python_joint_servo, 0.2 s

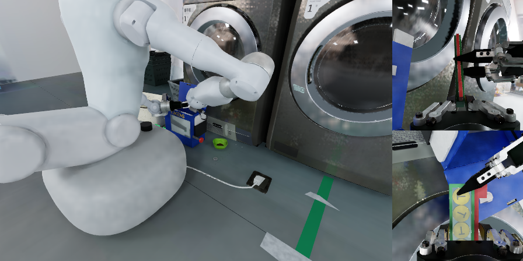R joints -23 29 -57 116 -105 -26 -25, 478 -81 363, 83 49 -27, -36 84 41, 46. L joints 39 -56 39 -77 -57 -36 22, 457 -66 310, 54 -83 14, -83 -49 26, 13. Camera -395 -740 728, 67 56 -49, 64 -77 0
right.servo_j([-0.398, 0.499, -0.988, 2.027, -1.833, -0.459, -0.435])
right.gripper.move(0.046)
left.servo_j([0.686, -0.970, 0.680, -1.335, -0.991, -0.632, 0.378])
left.gripper.move(0.013)

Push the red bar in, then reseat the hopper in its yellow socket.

right.servo_j([-0.398, 0.499, -0.988, 2.028, -1.833, -0.459, -0.437])
right.gripper.move(0.042)
left.gripper.move(0.000)
